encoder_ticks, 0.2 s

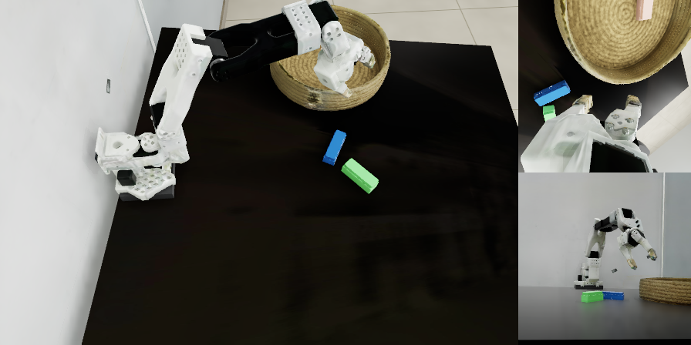R joints -14 30 -35 70 31, 306 81 93, 40 10 -91, 66 65 37, 42. Camera 134 -310 553, 3 47 -88, 100 -7 0
1888,2387,1653,2849,2398,42

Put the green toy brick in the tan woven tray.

2009,2399,1656,2886,2509,42
